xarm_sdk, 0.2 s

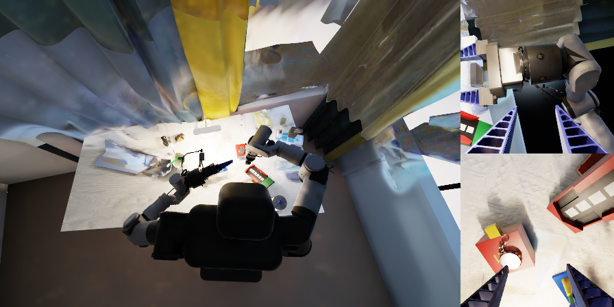R 408 -81 106, 2 5 -100, -99 13 -2, 71. L 326 14 270, 49 -86 12, -18 4 98, 49. Camera 42 21 1297, 30 0 -95, 3 -100 1
right.set_servo_cartesian([407.5, -80.6, 106.5, -179.0, 2.8, -97.4])
right.set_gripper_position(581)
left.set_servo_cartesian([326.0, 13.7, 269.7, 82.8, -7.6, 30.7])
left.set_gripper_position(407)

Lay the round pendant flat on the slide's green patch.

right.set_servo_cartesian([429.2, -67.7, 105.7, -179.4, 1.5, -90.9])
right.set_gripper_position(533)
left.set_servo_cartesian([325.8, 13.6, 269.9, 82.8, -7.5, 30.7])
left.set_gripper_position(415)
